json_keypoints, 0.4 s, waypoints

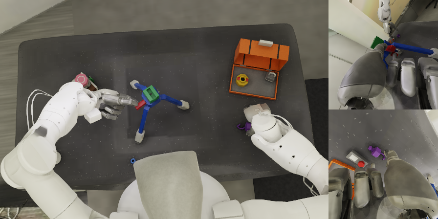R 350 -334 62, -17 -12 -98, -97 21 15, 51, tips -53 -67 198, -50 -126 197, -23 -77 97, -4 -81 91, 15 -88 82. L 435 93 203, -40 -92 -4, 20 -4 -98, 36, tips -45 76 198, -44 121 198, -21 75 100, -1 76 94, 18 83 84. Camera 75 26 1538, 24 -2 -97, -10 -100 0
{"right": {"points": [371.2, -318.7, 179.3, 384.7, -340.9, 56.9, 315.9, -326.2, 67.3], "thumb": [-53.0, -66.9, 198.4], "index": [-49.5, -126.4, 197.4], "middle": [-23.1, -77.5, 96.9], "ring": [-3.6, -80.6, 90.8], "little": [15.4, -87.6, 81.9]}, "left": {"points": [482.6, 203.4, 208.1, 440.8, 92.1, 175.9, 429.5, 94.5, 230.5], "thumb": [-45.4, 75.7, 197.9], "index": [-44.4, 121.2, 197.8], "middle": [-20.5, 75.3, 100.4], "ring": [-1.0, 76.0, 94.3], "little": [18.2, 82.8, 84.4]}}

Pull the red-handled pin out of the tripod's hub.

{"right": {"points": [371.2, -318.4, 179.3, 385.5, -341.0, 56.7, 315.0, -326.0, 67.4], "thumb": [-52.9, -67.2, 198.4], "index": [-49.4, -126.0, 197.3]}, "left": {"points": [480.8, 197.3, 207.5, 438.9, 86.0, 175.7, 427.7, 88.4, 229.2]}}
